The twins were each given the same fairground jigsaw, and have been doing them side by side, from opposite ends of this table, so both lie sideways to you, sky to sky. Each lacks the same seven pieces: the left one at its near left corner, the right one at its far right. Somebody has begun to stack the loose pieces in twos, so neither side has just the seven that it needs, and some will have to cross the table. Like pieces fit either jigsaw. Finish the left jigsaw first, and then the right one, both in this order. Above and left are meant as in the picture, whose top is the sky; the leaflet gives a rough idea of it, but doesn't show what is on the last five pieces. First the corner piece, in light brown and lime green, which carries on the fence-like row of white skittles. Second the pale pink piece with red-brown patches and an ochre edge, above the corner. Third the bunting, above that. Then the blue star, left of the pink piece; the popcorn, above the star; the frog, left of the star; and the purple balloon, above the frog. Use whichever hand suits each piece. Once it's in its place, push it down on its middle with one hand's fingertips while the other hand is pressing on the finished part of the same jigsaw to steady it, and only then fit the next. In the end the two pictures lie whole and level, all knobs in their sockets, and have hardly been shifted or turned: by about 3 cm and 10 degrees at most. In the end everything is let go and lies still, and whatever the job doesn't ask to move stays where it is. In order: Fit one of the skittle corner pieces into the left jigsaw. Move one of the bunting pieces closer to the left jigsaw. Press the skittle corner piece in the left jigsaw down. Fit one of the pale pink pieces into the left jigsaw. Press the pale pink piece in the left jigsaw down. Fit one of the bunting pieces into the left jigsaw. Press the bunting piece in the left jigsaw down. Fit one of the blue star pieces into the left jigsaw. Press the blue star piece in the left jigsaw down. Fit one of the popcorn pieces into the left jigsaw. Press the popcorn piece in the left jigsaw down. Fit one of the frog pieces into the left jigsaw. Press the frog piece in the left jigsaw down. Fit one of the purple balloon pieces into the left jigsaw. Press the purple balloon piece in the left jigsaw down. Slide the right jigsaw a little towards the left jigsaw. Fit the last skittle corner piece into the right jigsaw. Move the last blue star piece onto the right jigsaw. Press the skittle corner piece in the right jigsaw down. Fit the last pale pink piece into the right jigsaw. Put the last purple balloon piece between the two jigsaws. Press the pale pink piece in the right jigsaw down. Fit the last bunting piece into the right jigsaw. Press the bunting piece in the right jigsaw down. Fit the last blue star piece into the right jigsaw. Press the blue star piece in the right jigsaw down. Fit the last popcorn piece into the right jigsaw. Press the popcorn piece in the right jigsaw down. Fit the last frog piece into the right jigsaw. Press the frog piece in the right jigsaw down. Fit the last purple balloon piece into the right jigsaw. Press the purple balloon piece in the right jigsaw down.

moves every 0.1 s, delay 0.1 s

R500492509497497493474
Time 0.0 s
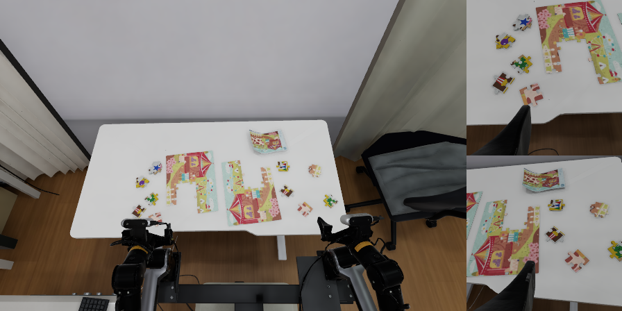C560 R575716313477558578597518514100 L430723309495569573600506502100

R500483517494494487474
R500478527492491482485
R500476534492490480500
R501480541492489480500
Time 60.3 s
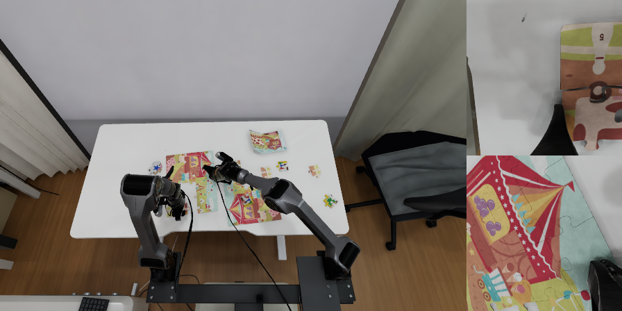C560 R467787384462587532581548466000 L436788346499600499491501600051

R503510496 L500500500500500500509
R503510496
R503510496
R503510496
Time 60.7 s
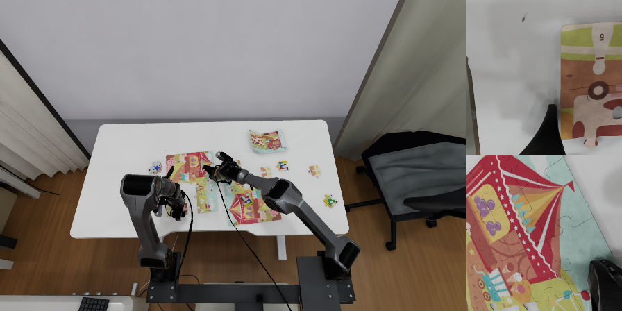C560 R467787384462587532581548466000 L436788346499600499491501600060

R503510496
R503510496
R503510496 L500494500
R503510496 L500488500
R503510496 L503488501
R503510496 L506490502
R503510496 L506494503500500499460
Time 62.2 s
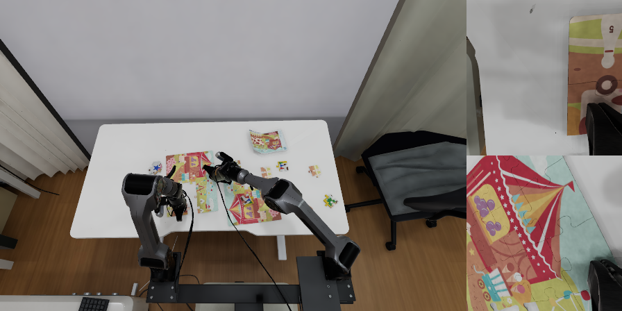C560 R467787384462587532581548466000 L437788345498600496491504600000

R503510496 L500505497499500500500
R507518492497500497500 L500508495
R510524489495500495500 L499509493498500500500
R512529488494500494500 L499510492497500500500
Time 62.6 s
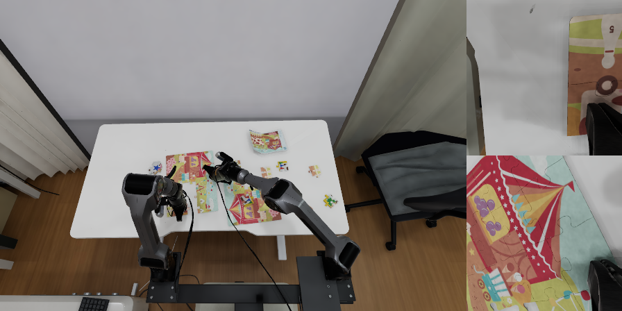C560 R467787384462587532581548466000 L437788345498600496491503600000

R512528488494500494500 L500510494
R511527489495500494500 L500510494
R511527489495500494500 L500510494
R511527489495500494500 L500510494
R511527489495500494500 L500510494
R509523490496500496500 L500510494
R508520492496500496500 L500510494
R507518493497500497500 L500510494
R505515493497500497500 L500510494
R504513495498500498500 L500510494
R504512495 L500510494
R502509496499500499500 L500510494
R503510496 L500510494
R503510496 L500510494
R503510496 L500510494
R503510495 L500510494
R503510496 L500510494
R503510496 L500510494
R503510496 L500510494
R503510496 L500510494
R503510496 L500510494
R503510496 L500510494
R503510496 L500510494
R503510496 L500510494
R503510496 L500510494
R500501498500500500500 L500502500500500499500
R497492501501500502500 L501494506503500499500
R497485501 L500487506
R497479501 L500481504
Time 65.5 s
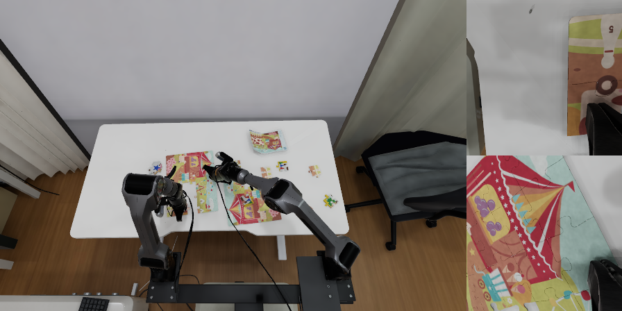C560 R467787384462587532581548466000 L437788345498600497491503600000

R512477500500502500500 L508481504502504499540
R527475500499503499500 L515485503501509500540
R536472503499505499500 L522488503500513500540
R527472509501505501500 L517490505501510500523
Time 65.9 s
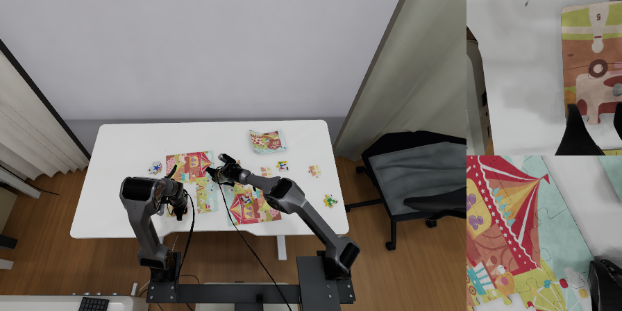C560 R475788379468591527583541463000 L441784345498600498499502600044

R526469515502506503500 L518490507501511499509
R528470515502506503500 L520491507501512499500
R533471514502507502500 L524490508501514499500
R524471516503506503500 L520491507501510499500
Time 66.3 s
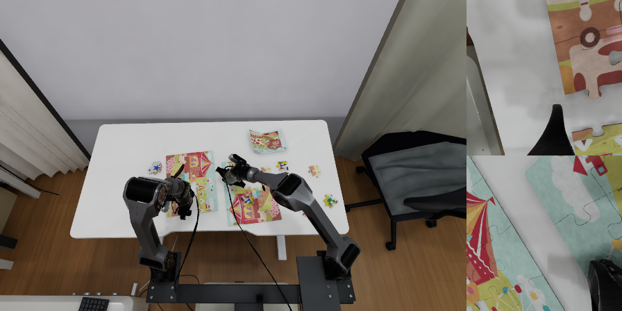C560 R486787379473593525583536457000 L446782346498600498511502599053

R524472516503506504500 L520492507501510499500
R527473516504507504500 L523492507501511499500
R533474514503507503500 L527492507501513499500
R524474515503506504500 L521494505501510500500
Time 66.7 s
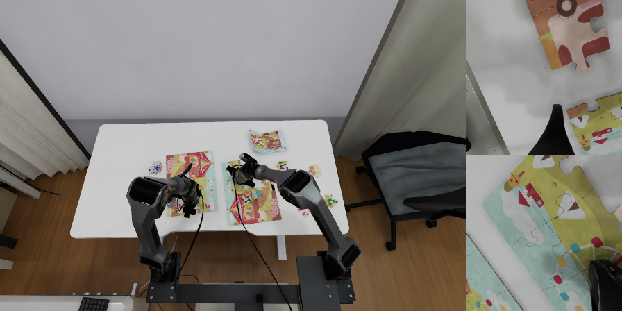C560 R498786379477594524581532451000 L453781347498600499525502597053

R525475516503507503500 L521495504500510500500
R527476516503508503500 L523496504500511500500
R533477515503509503500 L527495505500514500500
R524477515504508503500 L522496505500511500500
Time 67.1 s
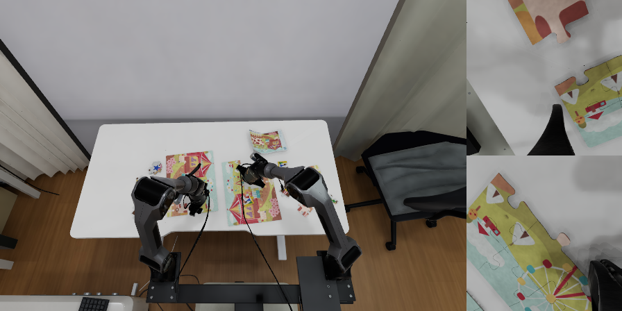C560 R511786379483596522579527444000 L461779348498600500538501592053

R526478516503508503500 L523496505500511500500
R529478516503509503500 L525496505500512500500
R535479515502510502500 L529496505500514500500
R526480515503508503500 L523496504500511500500
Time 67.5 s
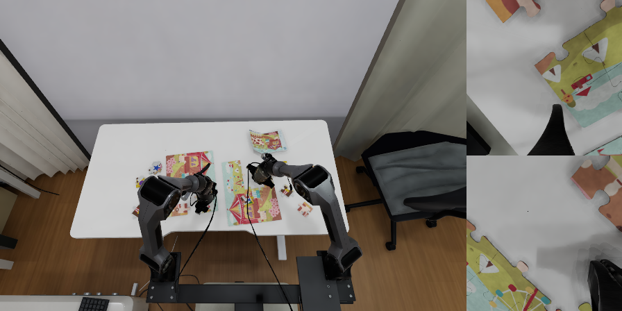C560 R521786379486597520575523438000 L468779349498600500548501587053

R526480515503508503500 L525497504500511500500
R530480514503509502500 L528497504500512500500
R536481514502511502500 L533497505500514500500
R528481515503509502500 L526496505500511500500
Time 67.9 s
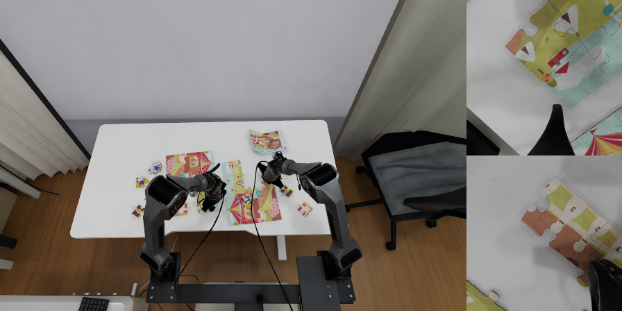C560 R532786379490598518569520431000 L476779350498600500560501580053

R514481515504506502500 L530497505500513500500
R502480514505503503500 L535497505500515500500
R496480513505502503500 L538497504500515499500
R496480513505501503500 L540498504500515499500
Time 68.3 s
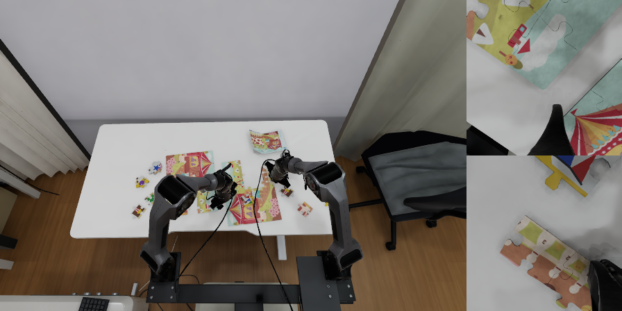C560 R539786380492598517566518427000 L487779351498600501571501570053

R496481513505501503500 L542499504499515499500
R496481514505501503500 L543500503499515500500
R495484512505501503500 L541501502499514500500
R496489509504501502500 L536501501499512500500
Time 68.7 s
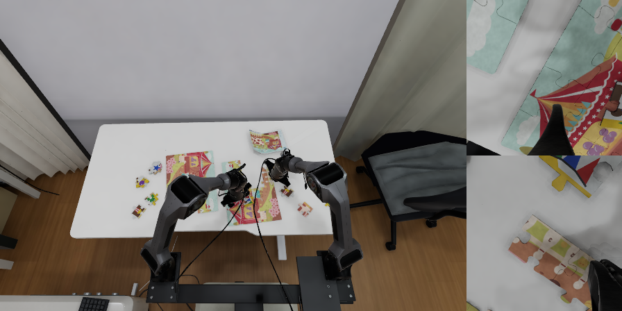C560 R538782381491598520565521427000 L501780352498600501583501555053

R498494505 L530501501499510499500
R499498503 L524501500500508499500
L520500500500506499500
L517499500500505499500
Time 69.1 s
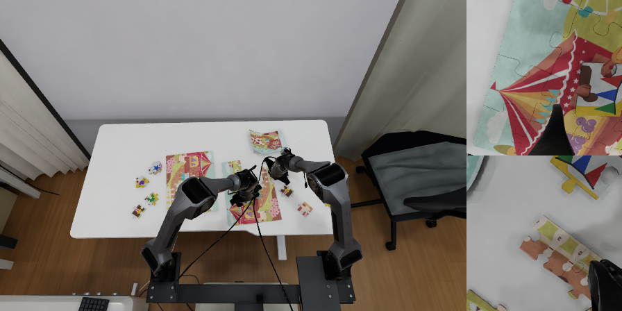C560 R538781382490597521565523427000 L509782352498600502588501547053

L514498501500504499500
L509499501
L506502499
L504504499
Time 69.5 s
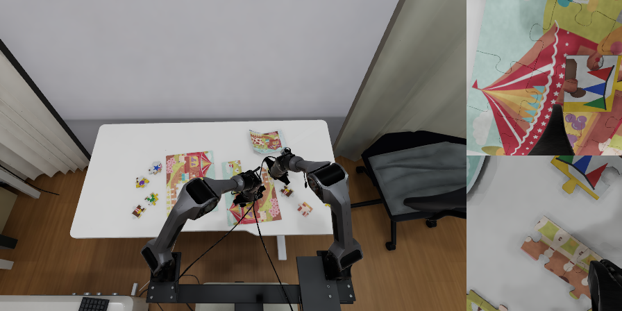C560 R538781382490597521565523427000 L511783352498600502590501544053

L504504499
L504503499
L504501500
L503499500
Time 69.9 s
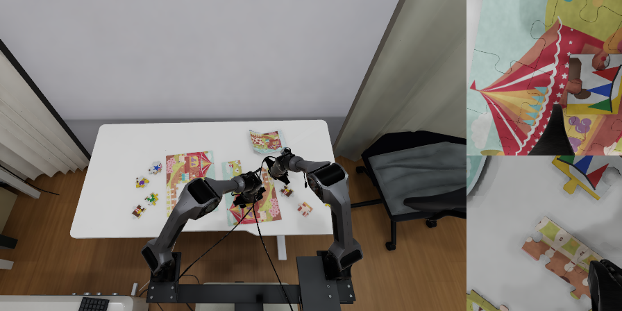C560 R537781382490597522564523427000 L512785351497600501590502543053

L503498500
L503498500
L503498500
L503498500
L502498500
L502498500
L501498500
L501499501
hold
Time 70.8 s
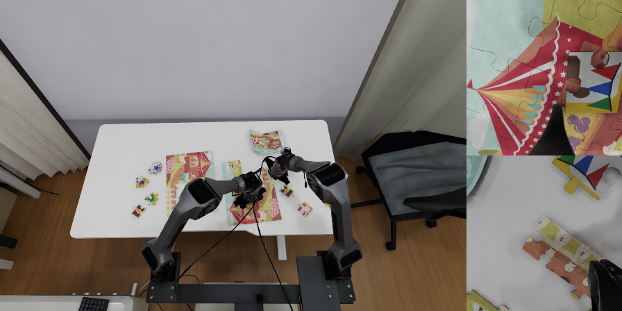C560 R537781382490597522564523427000 L512785351498600501590501544053

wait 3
L501502501500501500500
L502505501
L502508501500502500500
L502509501
L500508500
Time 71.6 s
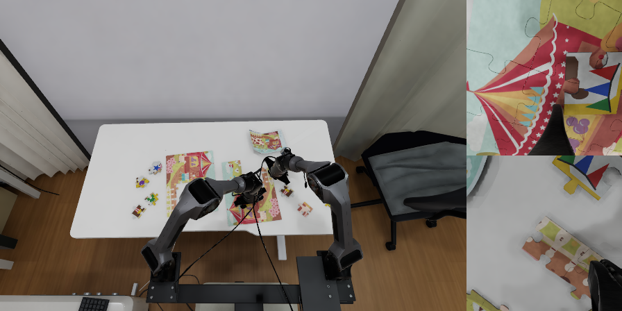C560 R537781382490597522564523427000 L512786351498600501591501542053

L498506498
L498505499
L497505498
L497504498499500501495
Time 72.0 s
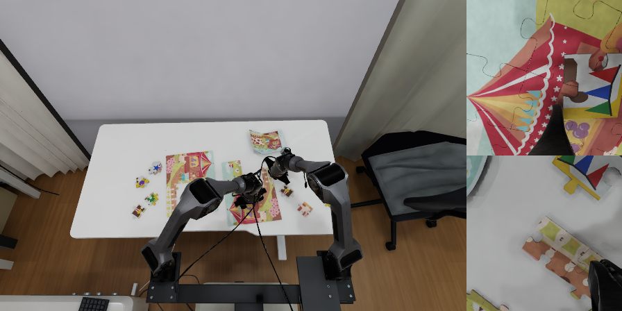C560 R537781382490597522564523427000 L513787351499600502591500542053

L496504498498500502495
L496504498498500502495
L496504498499500502495
L497503499499500501495
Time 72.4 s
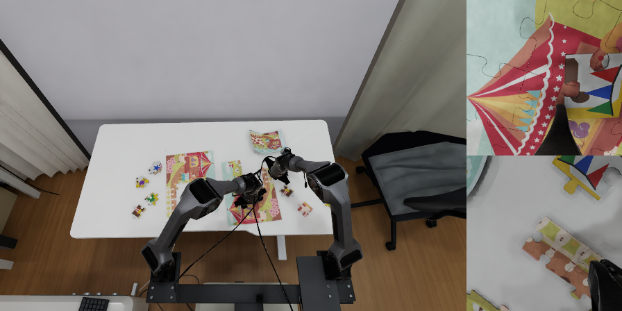C560 R537781382490597522564523427000 L513787351499600501591500541046

L498503499499500501495
L499503500499500501495
L499502500500500500495
L499502500500500500495
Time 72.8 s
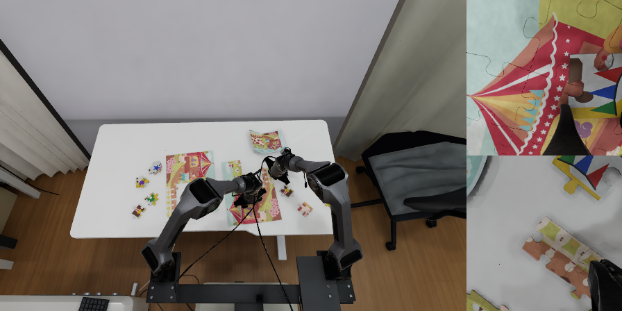C560 R537781382490597522564523427000 L512787351498600501591501541040

L499503499500500500495
L499502499500500500495
L499502500
L499502500
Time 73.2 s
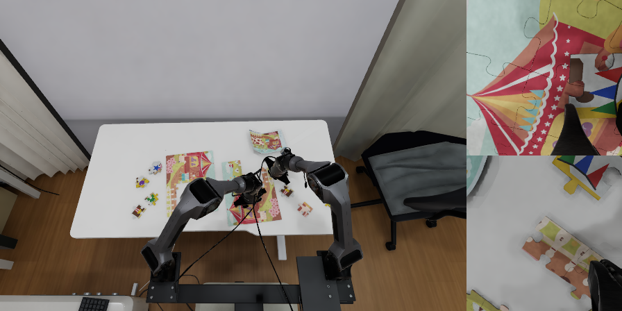C560 R537781382490597522564523427000 L512787351498600501591501542034

L499502500
L499502500
L499502500
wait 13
L500501500
L501500500
L501494500
L500488500
L500489500
L500489500
L501489501500500500523
L501490501500500500523
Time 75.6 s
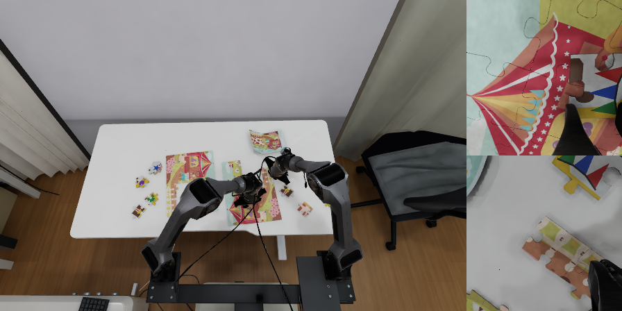C560 R537781382490597522564523427000 L512787351498600501591501541039

L501490501500500500512
L501490501
L502490501
L503491502
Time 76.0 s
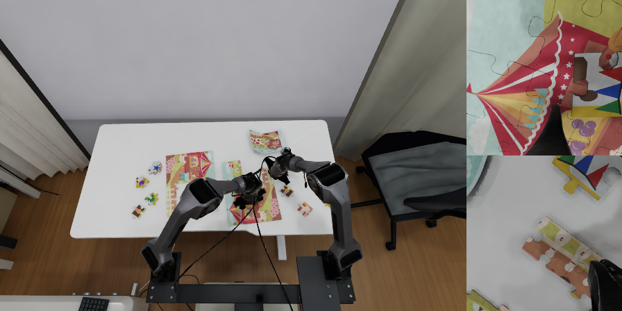C560 R537781382490597522564523427000 L512787350497600500591503541056

L503493503
L503496502
L502498501
hold
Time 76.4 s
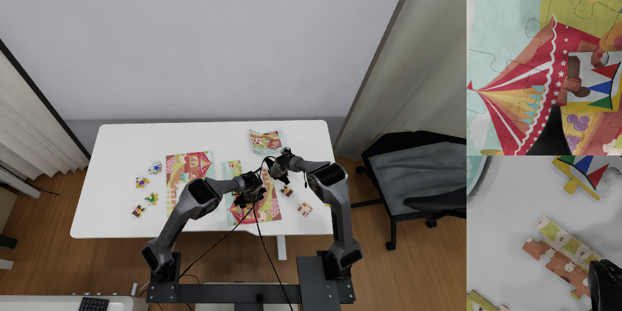C560 R537781382490597522564523427000 L512785351498600500591502541056

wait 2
L501503500
L501506500
L501506500
L501506499
L501506499
L501509500
L502511501
L502512501
L500511499
L498510497
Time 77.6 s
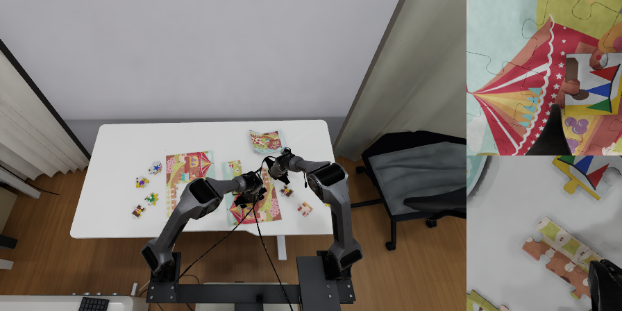C560 R537781382490597522564523427000 L513786351498600500591502541056

L498508498
L497508497
L497508497500500501495
L497507497500500501495
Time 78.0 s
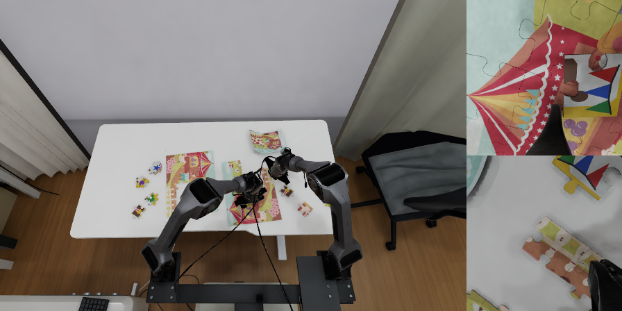C560 R537781382490597522564523427000 L513786351498600501591501541054

L497507497500500501495
L497507497499500501495
L498506498499500501495
L498505498500500501495
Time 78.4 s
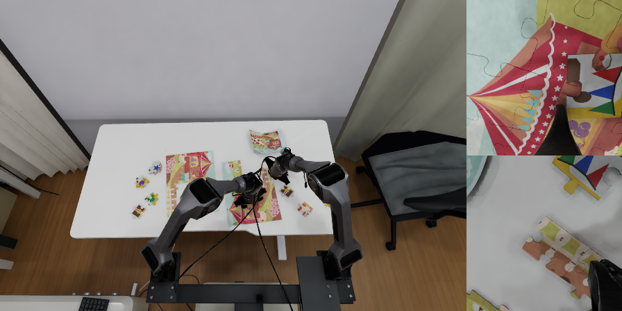C560 R537781382490597522564523427000 L513787351498600500591502541046

L499503499500500500495
L499502499500500500495
L499502499500500500495
L499502499500500500495
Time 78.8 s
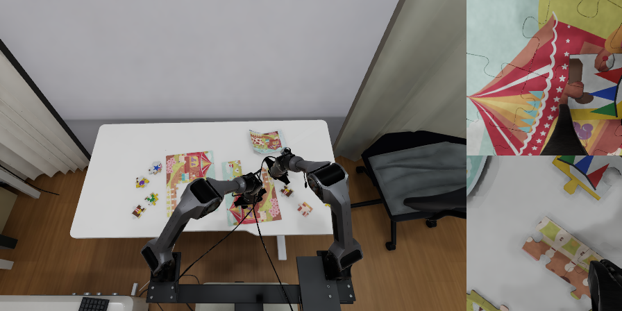C560 R537781382490597522564523427000 L512788351498600500591502541043

L500501499500500500508
hold
hold
hold
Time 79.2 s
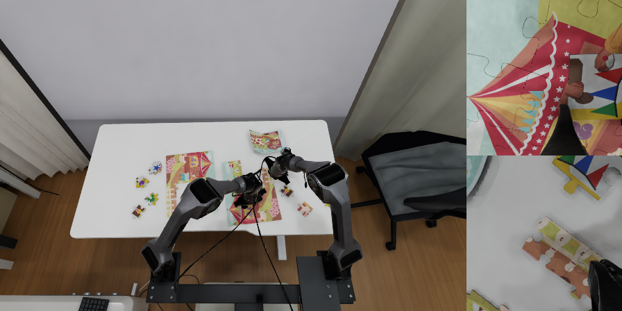C560 R537781382490597522564523427000 L512788351498600501591501541043

hold
R500500500500500500508 L500494500
L501486501
L486484500500503500500
L472481501500506500500
L462479503501509500500
R486496500501499502500 L459482507502510499500
R472493501502499503500 L459484509502509498500
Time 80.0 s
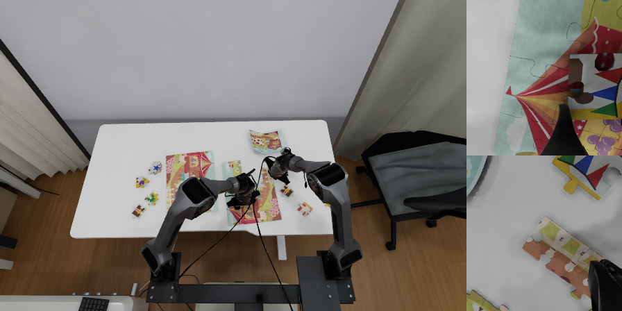C560 R537781383490597522564523427000 L501784348496600499593504535043

R461490502503499504500 L458486509502509498500
R469492501502500504500 L473488509502507498500
R470494500501500503500 L473490508502506498500
R467496500501500503500 L469491508502506498500
